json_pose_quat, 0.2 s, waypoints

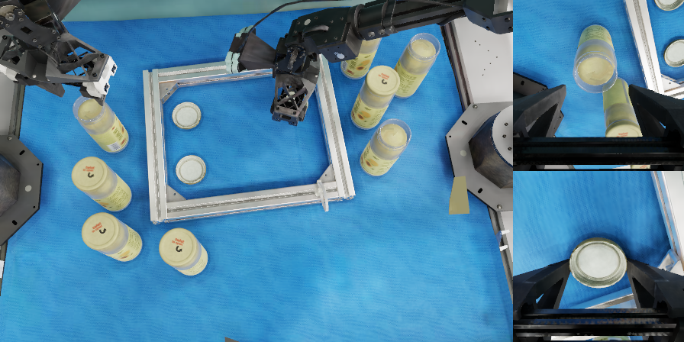R 141 -99 15, 0 0 -100, 94 -35 0, 55. L 95 244 183, 0 -1 -100, -29 -96 1, 62. Camera -255 -12 784, 32 -1 -95, -6 -100 -1
{"right": {"position": [0.141, -0.099, 0.015], "rotation": [0.001, -0.823, -0.568, 0.000], "gripper": 0.055}, "left": {"position": [0.095, 0.244, 0.183], "rotation": [0.007, 0.989, -0.146, 0.001], "gripper": 0.062}}

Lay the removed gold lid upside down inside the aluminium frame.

{"right": {"position": [0.144, -0.102, 0.018], "rotation": [-0.001, -0.826, -0.564, 0.000], "gripper": 0.040}, "left": {"position": [0.096, 0.245, 0.183], "rotation": [0.001, 0.990, -0.139, -0.001], "gripper": 0.063}}
